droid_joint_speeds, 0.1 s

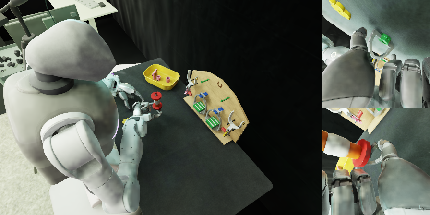R joints 20 -26 32 104 96 1 9, 407 38 98, 100 1 -7, 0 -100 -9, 64, tips -57 -60 202, -56 -139 201, -27 -79 96, -7 -82 91, 12 -87 82. L joints 13 -66 40 102 -98 -16 7, 328 186 20, 1 -62 -79, 100 3 0, 82, tips -63 48 196, -63 146 197, -26 79 97, -7 82 92, 11 86 82. Camera 86 -554 926, 32 54 -78, 86 -51 0

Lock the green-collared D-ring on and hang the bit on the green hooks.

[0.00, 0.00, 0.00, 0.00, 0.00, 0.00, 0.00, 0.78, 0.000, 0.000, 0.000, 0.000, 0.000, 0.000, 0.000, 0.000, 0.000, 0.000, 0.000, 0.000, 0.000, 0.000, 0.000, 0.03, 0.12, -0.04, -0.07, -0.08, 0.00, -0.03, 0.12, 0.000, 0.000, 0.000, 0.000, 0.000, 0.000, 0.000, 0.000, 0.000, 0.000, 0.000, 0.000, 0.000, 0.000, 0.000]
